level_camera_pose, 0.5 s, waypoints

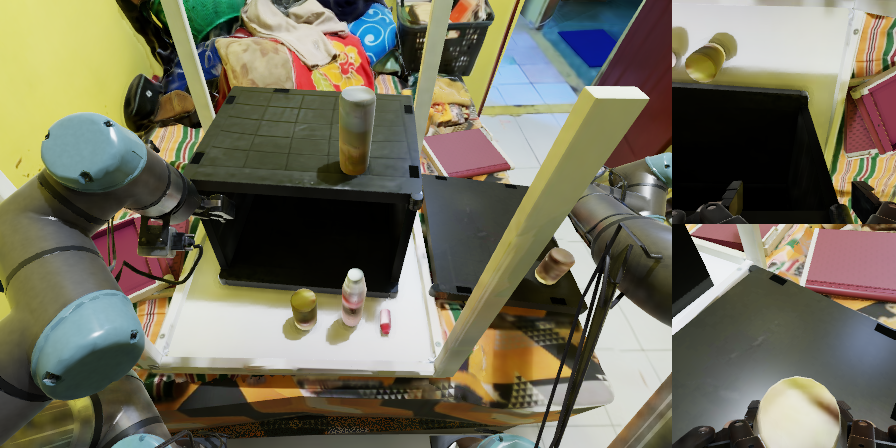R 589 759 667, -35 84 41, 86 11 50, 61. L -243 493 404, -4 88 47, -100 -5 0, 88. Camera 907, 1 79 62, 100 -1 0
R647690417465584541586511550061 L439623351496588547400495500088

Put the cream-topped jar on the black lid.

R649683416465584541586512550020
